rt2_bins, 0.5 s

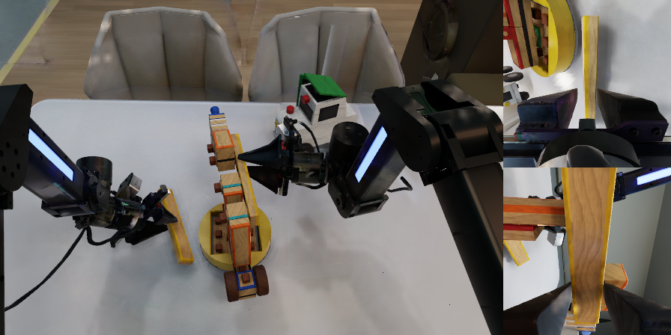R 450 -10 180, 18 98 0, 0 0 100, 31. L 433 151 33, 24 -62 -75, -19 73 -66, 25. Camera 5 27 702, 64 -7 -76, -11 -99 0

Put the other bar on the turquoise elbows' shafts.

0 128 128 128 128 128 128 255 130 136 146 152 130 130 179
